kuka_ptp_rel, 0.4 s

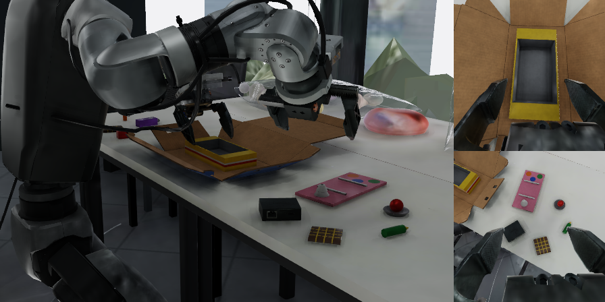R joints 20 -71 -51 -5 30 47 73, 211 -347 142, 59 34 -73, 47 -88 -3, 86. L joints -56 50 -51 -2 -29 31 -51, 280 25 42, 2 -67 -74, -100 -1 -1, 81. Camera -313 -909 326, 54 80 -27, 83 -56 0

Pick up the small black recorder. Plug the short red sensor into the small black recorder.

R: PTP_REL {A1 -6.41, A2 7.17, A3 13.12, A4 17.02, A5 -3.68, A6 -31.21, A7 8.62}
R: GRIP(78.7)
L: PTP_REL {A1 19.44, A2 10.47, A3 11.79, A4 -10.89, A5 -8.90, A6 -8.65, A7 11.69}
L: GRIP(75.7)
